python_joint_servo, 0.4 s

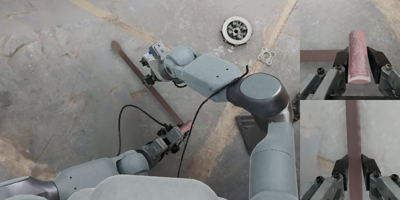R joints -5 83 -87 45 95 -30 -9, 468 45 15, 1 36 -93, 66 -70 -27, 20. L joints 57 -66 42 -81 -25 8 -17, 300 -102 36, 53 -56 -64, -73 -68 -1, 26. Camera 104 8 1442, 20 1 -98, 6 -100 0
right.servo_j([-0.081, 1.441, -1.519, 0.791, 1.662, -0.532, -0.155])
right.gripper.move(0.020)
left.servo_j([1.002, -1.154, 0.729, -1.405, -0.439, 0.144, -0.299])
left.gripper.move(0.026)

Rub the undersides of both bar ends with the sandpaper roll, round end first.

right.servo_j([-0.081, 1.443, -1.520, 0.789, 1.661, -0.535, -0.150])
right.gripper.move(0.000)
left.servo_j([1.000, -1.149, 0.727, -1.400, -0.447, 0.149, -0.280])
left.gripper.move(0.000)
